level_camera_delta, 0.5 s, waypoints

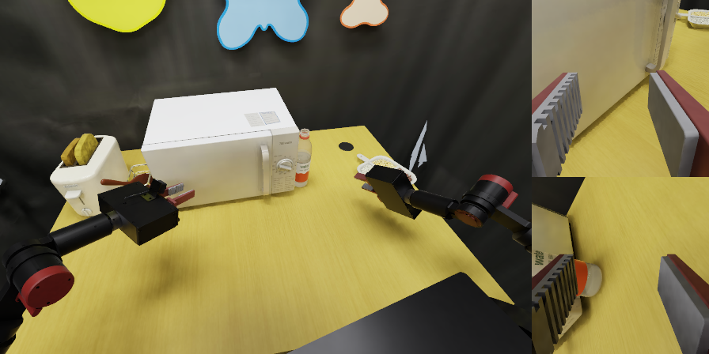R 286 535 542, -38 46 80, 61 78 -16, 39. L -202 442 418, 56 32 76, 80 0 -59, 32. Base. Head -20 43. Camera 638, -1 69 73, 100 1 0

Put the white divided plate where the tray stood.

R639520512455511513484 L500500500500500500501 E501500
